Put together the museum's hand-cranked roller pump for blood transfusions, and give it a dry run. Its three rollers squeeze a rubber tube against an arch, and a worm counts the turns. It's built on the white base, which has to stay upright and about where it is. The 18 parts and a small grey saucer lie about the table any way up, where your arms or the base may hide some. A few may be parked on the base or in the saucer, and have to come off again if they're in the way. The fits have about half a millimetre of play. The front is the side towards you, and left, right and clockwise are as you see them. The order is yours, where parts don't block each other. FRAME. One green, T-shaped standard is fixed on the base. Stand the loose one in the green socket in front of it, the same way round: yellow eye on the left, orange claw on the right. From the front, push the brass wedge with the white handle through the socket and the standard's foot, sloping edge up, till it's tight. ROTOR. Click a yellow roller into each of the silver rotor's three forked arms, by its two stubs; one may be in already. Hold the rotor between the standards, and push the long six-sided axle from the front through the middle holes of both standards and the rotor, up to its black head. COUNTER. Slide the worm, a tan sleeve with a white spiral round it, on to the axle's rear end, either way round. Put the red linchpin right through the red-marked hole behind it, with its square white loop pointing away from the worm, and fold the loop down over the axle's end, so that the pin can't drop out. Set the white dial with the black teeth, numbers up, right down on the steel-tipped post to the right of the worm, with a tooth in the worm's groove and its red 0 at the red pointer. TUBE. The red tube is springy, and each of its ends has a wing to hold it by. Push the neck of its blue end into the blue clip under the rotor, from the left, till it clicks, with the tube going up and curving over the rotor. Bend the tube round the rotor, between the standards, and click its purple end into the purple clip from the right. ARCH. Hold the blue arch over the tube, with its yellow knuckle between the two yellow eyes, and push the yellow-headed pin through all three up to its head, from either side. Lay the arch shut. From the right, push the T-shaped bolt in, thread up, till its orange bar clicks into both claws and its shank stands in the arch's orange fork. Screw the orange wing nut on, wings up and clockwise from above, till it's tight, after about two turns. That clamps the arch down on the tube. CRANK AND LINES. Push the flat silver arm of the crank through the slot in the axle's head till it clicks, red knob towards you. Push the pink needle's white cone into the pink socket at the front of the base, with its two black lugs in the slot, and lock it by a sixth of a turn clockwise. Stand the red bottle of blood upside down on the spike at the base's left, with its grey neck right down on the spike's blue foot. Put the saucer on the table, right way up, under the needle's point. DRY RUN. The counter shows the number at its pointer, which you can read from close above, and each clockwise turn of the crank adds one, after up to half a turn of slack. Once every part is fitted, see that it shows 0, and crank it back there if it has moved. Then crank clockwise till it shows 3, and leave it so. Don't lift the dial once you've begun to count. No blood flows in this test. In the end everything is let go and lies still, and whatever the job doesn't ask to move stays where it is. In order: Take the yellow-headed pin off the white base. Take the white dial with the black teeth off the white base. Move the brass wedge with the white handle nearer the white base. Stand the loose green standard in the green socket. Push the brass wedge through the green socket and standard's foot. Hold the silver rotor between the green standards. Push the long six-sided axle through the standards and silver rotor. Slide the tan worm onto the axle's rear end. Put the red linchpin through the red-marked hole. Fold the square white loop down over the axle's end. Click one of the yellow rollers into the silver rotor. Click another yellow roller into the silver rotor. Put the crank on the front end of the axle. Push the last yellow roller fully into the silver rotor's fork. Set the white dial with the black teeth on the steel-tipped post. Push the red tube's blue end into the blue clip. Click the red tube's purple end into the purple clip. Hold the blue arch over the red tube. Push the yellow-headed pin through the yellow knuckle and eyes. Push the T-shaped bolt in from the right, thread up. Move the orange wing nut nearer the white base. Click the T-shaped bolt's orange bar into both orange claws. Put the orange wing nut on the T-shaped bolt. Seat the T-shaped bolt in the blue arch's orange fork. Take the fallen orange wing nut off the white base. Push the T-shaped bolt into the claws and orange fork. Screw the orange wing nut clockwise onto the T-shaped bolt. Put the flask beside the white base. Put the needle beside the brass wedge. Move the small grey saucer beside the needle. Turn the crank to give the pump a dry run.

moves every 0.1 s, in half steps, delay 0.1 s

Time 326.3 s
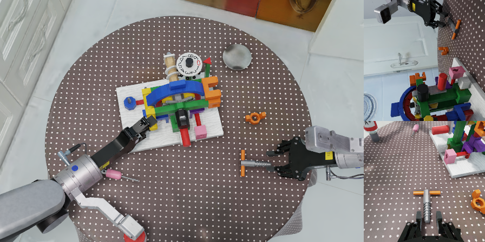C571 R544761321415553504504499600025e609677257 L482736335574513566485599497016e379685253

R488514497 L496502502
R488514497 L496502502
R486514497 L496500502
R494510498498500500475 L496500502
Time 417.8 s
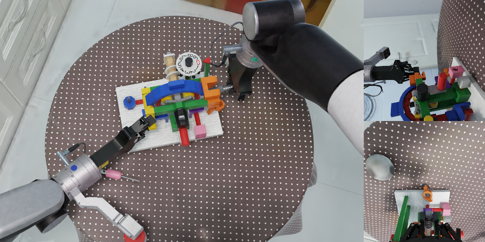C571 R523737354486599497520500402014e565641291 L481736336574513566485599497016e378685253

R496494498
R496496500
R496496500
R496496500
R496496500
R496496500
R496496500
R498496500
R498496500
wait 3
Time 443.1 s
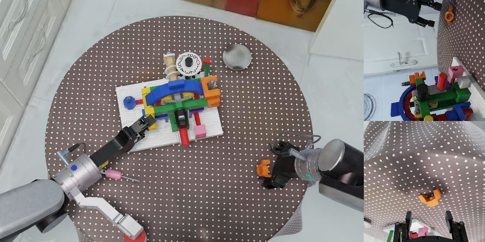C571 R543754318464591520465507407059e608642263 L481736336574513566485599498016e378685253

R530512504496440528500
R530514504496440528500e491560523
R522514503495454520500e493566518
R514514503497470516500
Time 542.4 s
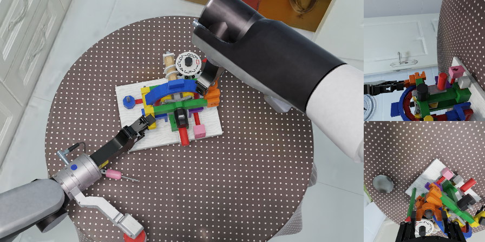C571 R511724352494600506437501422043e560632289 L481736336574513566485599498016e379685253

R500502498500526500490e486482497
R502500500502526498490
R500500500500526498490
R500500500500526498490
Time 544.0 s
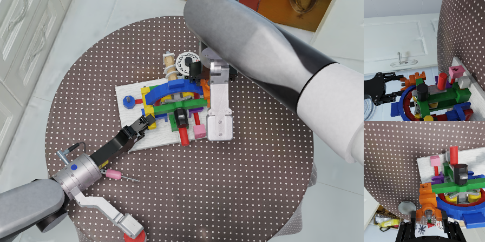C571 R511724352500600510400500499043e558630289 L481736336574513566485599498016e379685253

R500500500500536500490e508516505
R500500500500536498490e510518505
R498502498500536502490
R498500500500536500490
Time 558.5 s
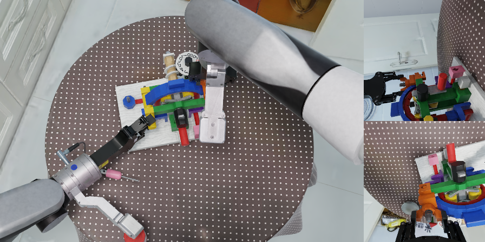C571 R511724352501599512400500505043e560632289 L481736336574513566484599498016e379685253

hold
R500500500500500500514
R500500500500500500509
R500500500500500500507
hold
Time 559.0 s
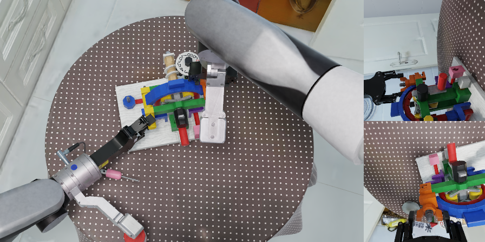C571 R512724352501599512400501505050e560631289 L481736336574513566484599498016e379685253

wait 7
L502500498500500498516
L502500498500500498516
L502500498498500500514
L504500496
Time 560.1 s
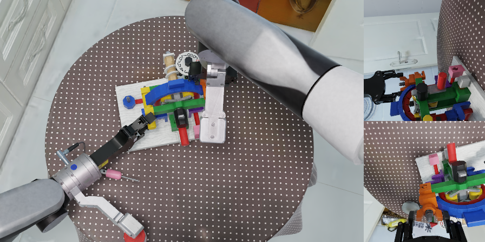C571 R512724352501599512400501505050e560631289 L481736336573513567485599498028e379685253

L504496496
L504496496
L504496496
L504498496
L504498496
L502498496
L502498496
L504498496
L504498496
L504498496
L504498496
L504498496
L504498496
L504498496
hold
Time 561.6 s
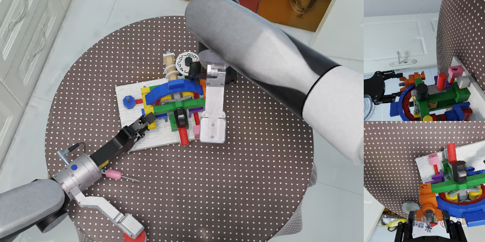C571 R512724352501599512400501505050e560631289 L481736336573514567484599497031e378685253

hold
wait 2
R500482500 L479492481
R500462500 L455484461
R507456484496514506500 L447488455492500501500
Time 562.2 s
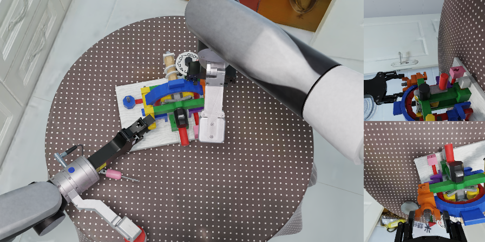C571 R511722352500599511400500505050e561631289 L479734333574513566485599497031e377683251

R512462465491530513500 L451494457486502499500
R521474449485544519500 L460496465476504498526
R522484436482552523500 L462500468466504498526
R525490430480554525500 L464494472464504498518
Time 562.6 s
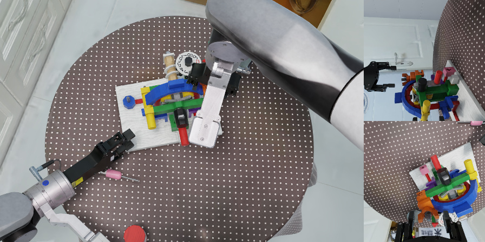C571 R511716343490599504405489529050e569626285 L470733324575521562487598483046e370673244

R525490428480554525500 L464492474466502498500
R521488428480556527500 L464492474466502498500
R521490428480556527500 L466494474466504498500
R520492445485542519500 L464494474466504498500
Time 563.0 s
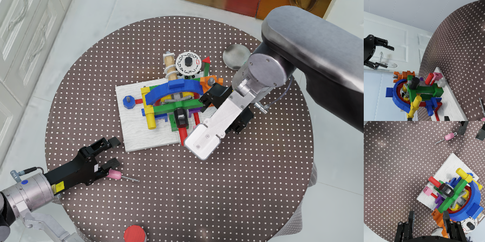C571 R513714328470595497428479566050e586626278 L464733318578535552488590457057e367663239

R517496459489528513500 L464494474466504498500
R509496479494514506500 L464492474466504498500
R510500493 L464492476466504496500
R506500500 L462496478466504498500
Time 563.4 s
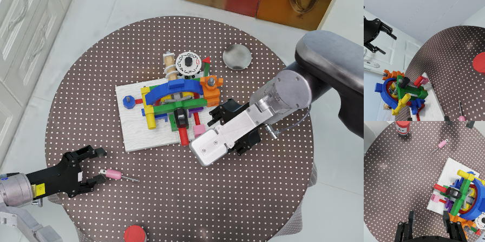C571 R515713321461592497443478579050e595627271 L458732311581545538488575435057e365656235

R506500500 L464498476466504498500
R506500500 L474502474466502498500
R506502500 L482508471466502498500
R504502498 L498512464464504496500
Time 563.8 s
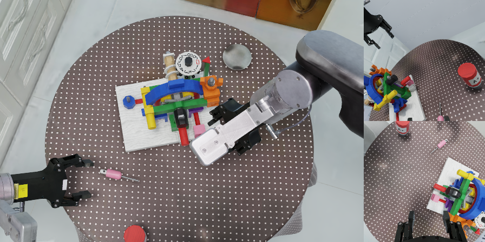C571 R515713321461592497443478579050e595627271 L452733304582552522488555418057e365654234

L505518462464504496500
L519526457466504498500
L527532452464504498500
L535536448462504497500
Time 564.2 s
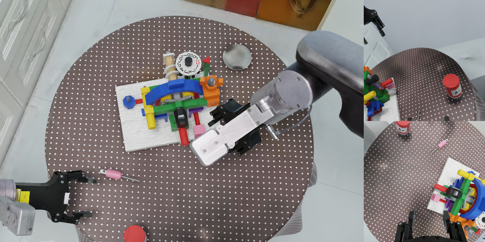C571 R515713321461592497443478579050e596627271 L454736295584554506486532406057e365657236

L535536448464504496500
L534538446462506497500
L534538446462506497500
L522522468478502497500
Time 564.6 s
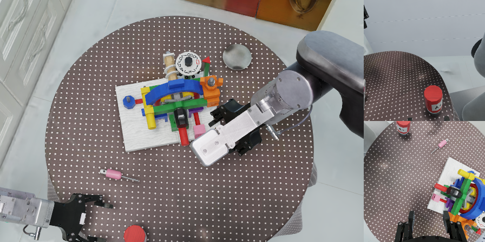C571 R515713321461592497443479579050e596627271 L460743286585552491484510402057e367662240

L507508489494500498500
hold
hold
hold
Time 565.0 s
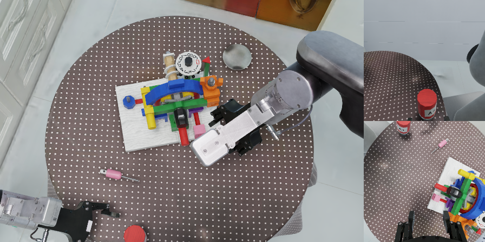C571 R515713321461592497443479579050e596627271 L463745282586549485483501402057e368666242

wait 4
L520512497
L538520493500502498500
L536518492
L528516494
L524514496498500498500
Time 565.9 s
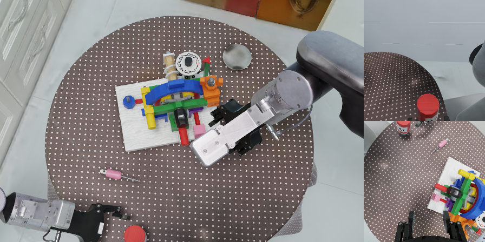C571 R515713321461592497443479579050e596627271 L468748281586548485482501402057e369669244

L522512495
L516510497
L512508497
L512508497
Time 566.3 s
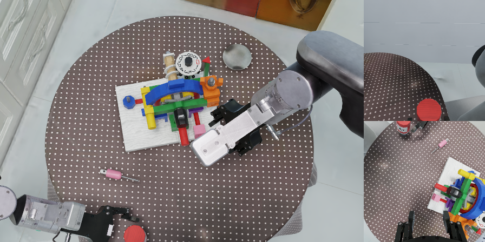C571 R515713321461592497443479579050e596627271 L473751280587547484482500402057e370673246

L512508497
L512508495
L512508497
L508506497
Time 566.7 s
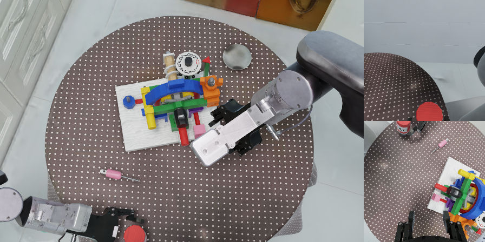C571 R515713321461592497443479579050e596627271 L475752280587547484482500402057e371674247

L504502500500500500460
L500502500500500502460
L500502500500500502460
L500502500500500500461
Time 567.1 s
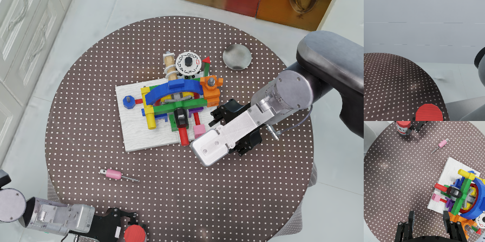C571 R515713321461592497443479579050e596627271 L476752280587547484482500402040e372675247

L498502500500500500461
L498502500500500500461
hold
hold
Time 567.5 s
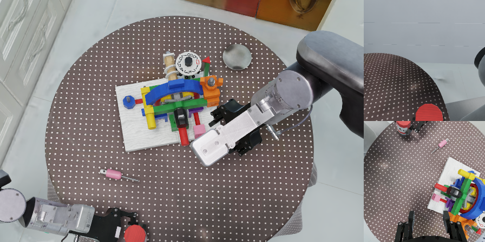C571 R515713321461592497443479579050e596627271 L476752280587547484482500402040e371674247

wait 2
L500476500
L500450500
L499434548502476500490
L496440596502452502490
L484454619502446502490
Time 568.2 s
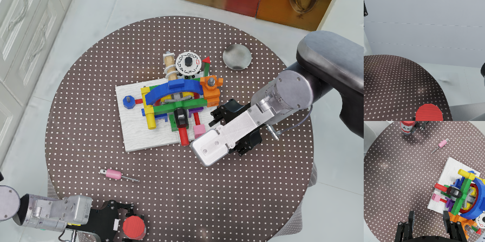C571 R515713321461592497443479579050e596627271 L476744286587548495495499400040e369670245

L478462626502448500490
L473468632502446502490
L475468634502448502490
L479466630502450500490
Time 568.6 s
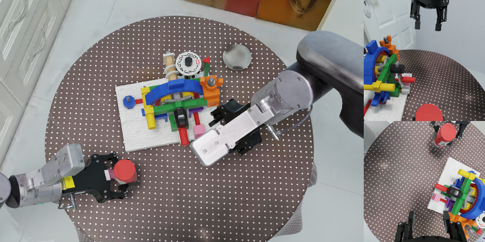C571 R515713321461592497443479579050e596627271 L470738313581550530535499406040e368667244

L481466630502452500490
L488472617502464500490
L497476606502472498490e524546530
L506486594502484498490e528548534
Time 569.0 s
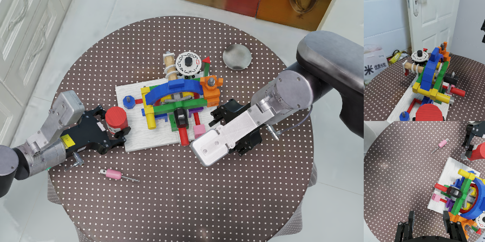C571 R515713321461592497443479579050e596627271 L465734337568551553562500422040e371672248

L513496581502494498490
L515502569
L514502561
L510508533
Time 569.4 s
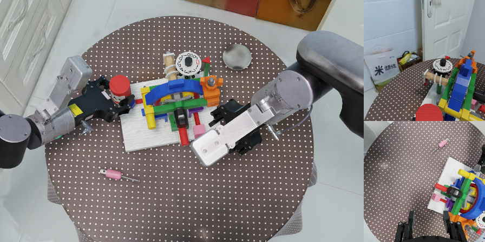C571 R515713321461592497443479579050e596627271 L467735353565551557566500425040e376679255

L507512512
L504508500
L504502500
L504496500
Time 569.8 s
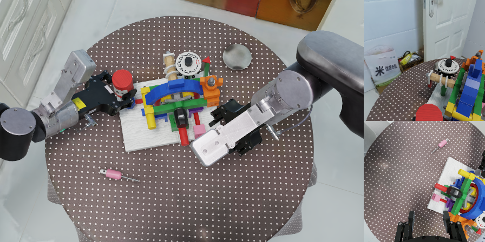C571 R515713321461592497443479579050e596627271 L467737356565550557566500425040e379681258

L504494500
L504494500
L504494500
L504496500
L504496500
L502496500
L502496500
L502496500
L502496500
L502496500
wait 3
L500500502502498496490
L500504504504498494490
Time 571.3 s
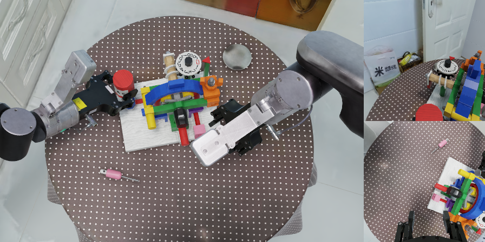C571 R515713321461592497443479579050e596627271 L468737356565549557566500425040e379681258

L498510502
L498508500
L500506500
L500510500
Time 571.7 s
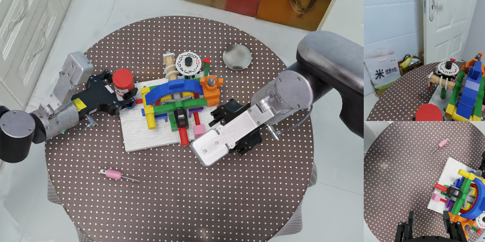C571 R515713321461592497443479579050e596627271 L468737356566547559566500425040e379682257

L500512498
L500514498
L500518498
L502520498
